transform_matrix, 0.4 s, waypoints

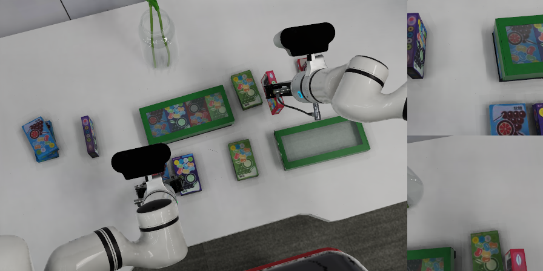R 449 -185 94, 37 14 -92, -1 -99 -16, 15. L 332 94 49, 38 -1 -93, -2 -100 0, 52. Camera 130 57 1077, 26 -7 -96, -27 -96 0
right matrix: 0.927 -0.007 0.374 0.449 -0.065 -0.988 0.142 -0.185 0.369 -0.156 -0.916 0.094; gripper: 0.015
left matrix: 0.926 -0.025 0.375 0.332 -0.022 -1.000 -0.011 0.094 0.376 0.002 -0.927 0.049; gripper: 0.052

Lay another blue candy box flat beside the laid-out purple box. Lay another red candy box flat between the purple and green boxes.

right matrix: 0.920 -0.016 0.391 0.359 -0.176 -0.909 0.377 -0.055 0.349 -0.416 -0.840 0.092; gripper: 0.009
left gripper: 0.051
